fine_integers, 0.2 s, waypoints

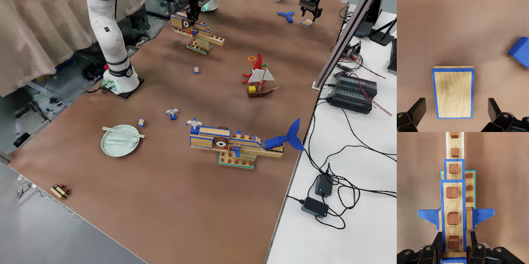R 158 13 172, 1 0 -100, -5 -100 0, 42. L 768 653 42, 4 18 -98, -93 37 3, 88. Camera 838 -1160 901, -28 50 -82, 88 48 -1
15773,1297,17195,31397,-831,112,4175,76766,65293,4224,-16766,24868,1848,8759

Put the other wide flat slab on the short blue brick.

15772,1292,17195,31395,-829,126,4194,77472,65386,2840,-16647,24750,1656,8820
